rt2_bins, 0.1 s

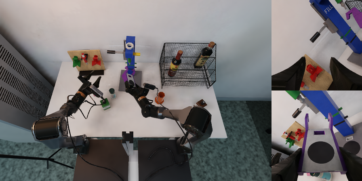R 325 13 199, 86 44 -28, 15 -72 -68, 65. L 360 218 241, 90 -44 -1, -31 -61 -73, 43. Camera -110 0 965, 46 -2 -89, 0 -100 2

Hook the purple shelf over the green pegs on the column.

0 130 128 125 119 126 125 124 133 135 125 121 132 133 148
